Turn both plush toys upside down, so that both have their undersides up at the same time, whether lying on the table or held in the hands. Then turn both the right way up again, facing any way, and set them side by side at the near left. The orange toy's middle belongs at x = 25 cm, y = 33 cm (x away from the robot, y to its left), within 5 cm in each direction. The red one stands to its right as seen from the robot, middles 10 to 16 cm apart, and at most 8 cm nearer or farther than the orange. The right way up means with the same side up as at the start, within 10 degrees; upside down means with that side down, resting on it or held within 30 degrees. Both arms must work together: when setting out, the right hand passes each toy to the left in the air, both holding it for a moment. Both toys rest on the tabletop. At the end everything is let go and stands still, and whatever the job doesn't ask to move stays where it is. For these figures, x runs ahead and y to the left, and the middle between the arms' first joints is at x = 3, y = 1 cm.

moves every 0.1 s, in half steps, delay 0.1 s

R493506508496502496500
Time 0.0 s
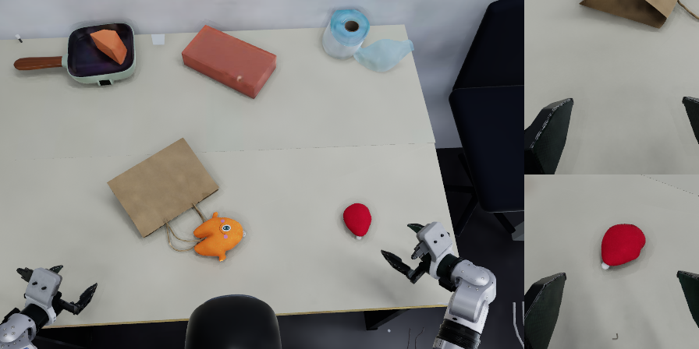C564 R563720321440550563574505567082e567698253 L399729303532556577591504460082e414702232

R485512515492506493500
R474522530487510489500
R467524536483510485500
R476520526487508487500
R481518521487506489500
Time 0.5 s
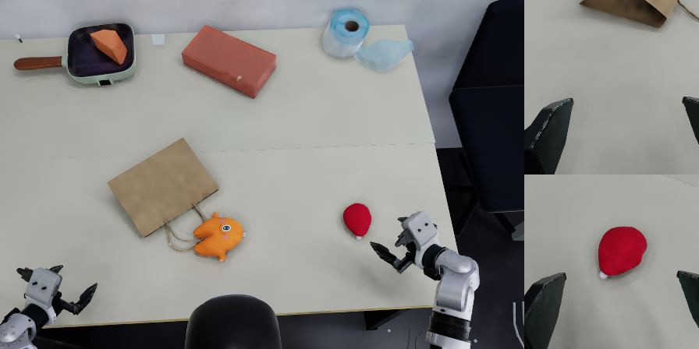C564 R558723327447558562578504563082e567698256 L399729303532556577591504460082e414702232

R484516523489506489500
R482514525489506489500
R487514519489506491500
R491512511492504493500
R495508512494502494500
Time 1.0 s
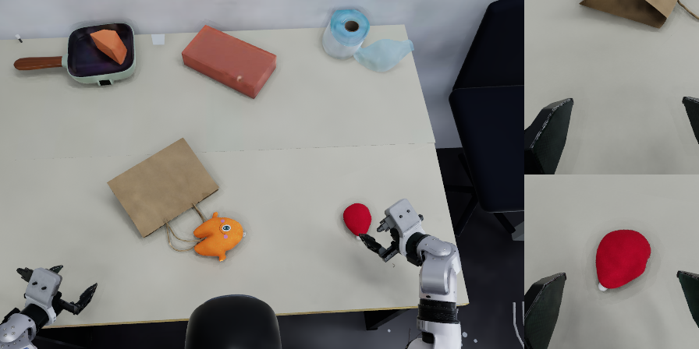C564 R554726331452565559580505559082e566698261 L399729303532556577591504460082e414702232

R495504512494502494500
R493504514494502494500
R495506512494504494500
R495504514494504494500
R497504508
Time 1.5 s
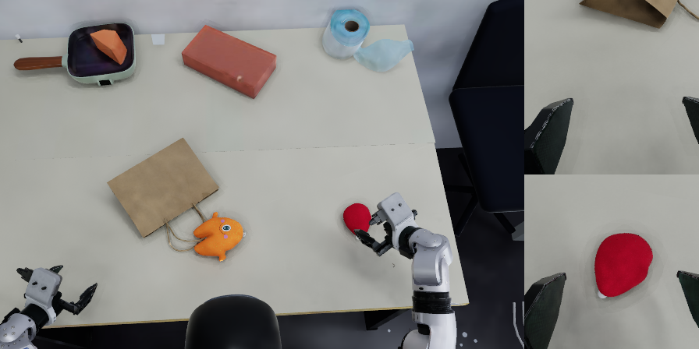C564 R552727334456569558581504558082e565697264 L399729303532556577591504460082e414702232

R500504504
hold
hold
R502498502
R502496502
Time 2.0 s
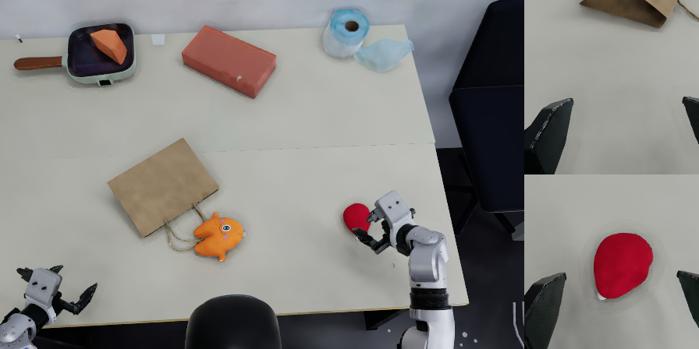C564 R552727334457570557582504558082e564697265 L399729303532556577591504460082e414702232

hold
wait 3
R497518510500500498500
R495536518500500496500
R488556525499500492500
R486566523495498492500
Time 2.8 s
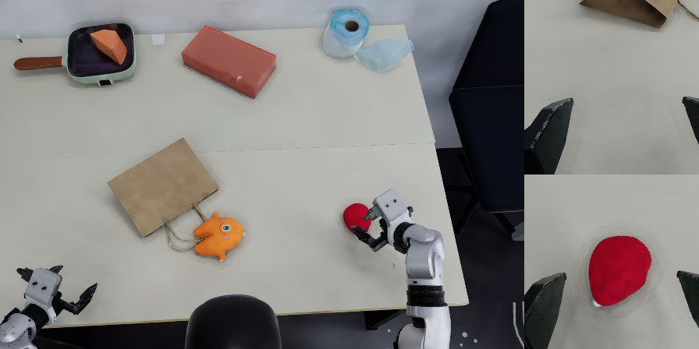C564 R551732337458571557582502557082e563699267 L399729303532556577591504460082e414702232

R487560521495498492500
R489552517496500494500
R491538511
R493524508498498498500
R496512504498498498460
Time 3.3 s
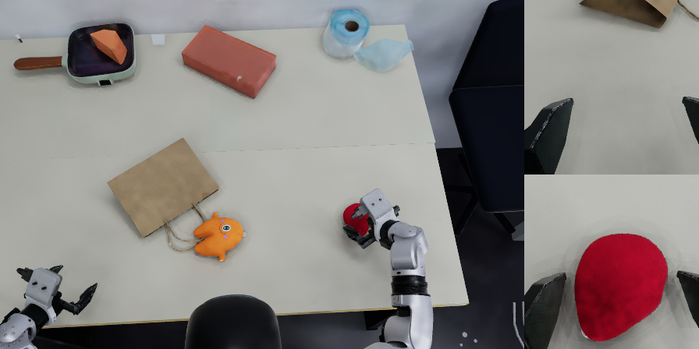C564 R549741341461573556582501557082e559702271 L399729303532556577591504460082e414702232

R494508502498498498460
R494504500500498500460
R494502500500498500460
R494502500500498500460
R494502500500498500460
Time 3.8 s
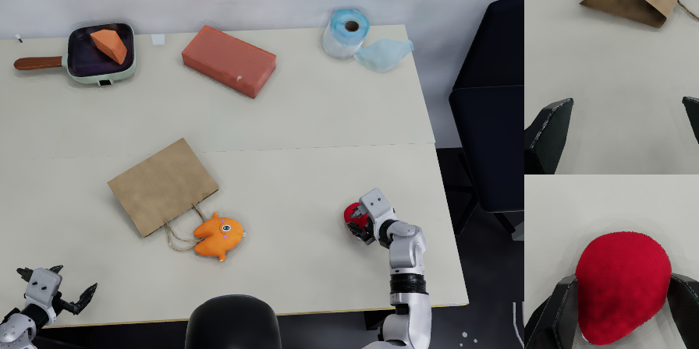C564 R549742341462574555582500557057e559702271 L399729303532556577591504460082e414702233

R488482497506494506490 L514494503498504494500
R484460497511492511490 L528486504497508486500
R476436494521488517490 L549474509496514476500
R470418494527486522490 L563466512496518470500
R472436494521488517490 L549476509496514476500
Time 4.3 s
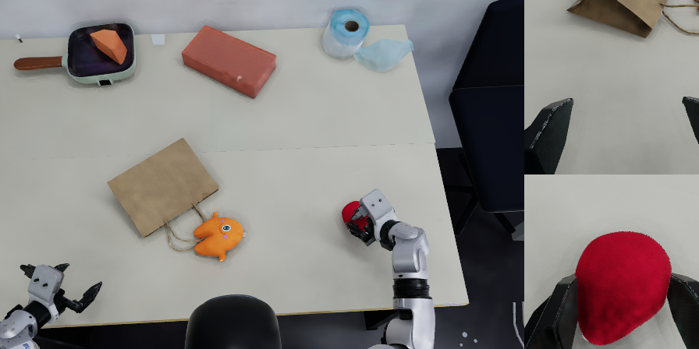C564 R546735339453566559579501562057e560703269 L406726304542553573589493454082e414701234

R464436494525488520490 L556474508496514472500
R457438487528486524490 L566468508494518468500
R465450490523488520490 L554472508496514474500
R459446491527486522490 L556474508494516472500
R453448487528486524490 L566468508494518468500
